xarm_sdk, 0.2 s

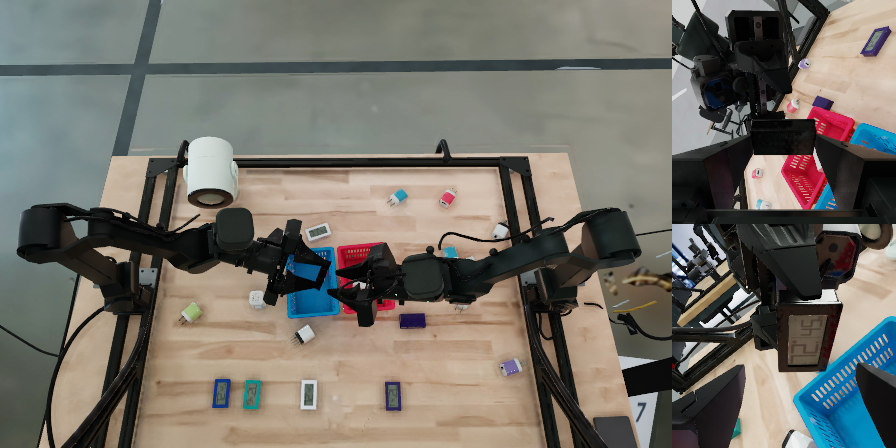R -4 1 169, 13 96 -25, 80 -25 -55, 59. L 13 39 173, -20 -95 -25, -48 32 -82, 55. Camera -273 -5 1031, 42 1 -91, 0 -100 -1
right.set_servo_cartesian([-3.6, 0.6, 168.7, -114.3, -52.9, 12.0])
right.set_gripper_position(624)
left.set_servo_cartesian([13.2, 39.2, 173.5, -107.1, -31.2, 177.1])
left.set_gripper_position(587)

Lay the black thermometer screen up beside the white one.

right.set_servo_cartesian([-1.2, 4.2, 169.5, -112.6, -52.7, 10.2])
right.set_gripper_position(619)
left.set_servo_cartesian([9.6, 35.4, 173.2, -105.1, -31.7, 176.5])
left.set_gripper_position(453)
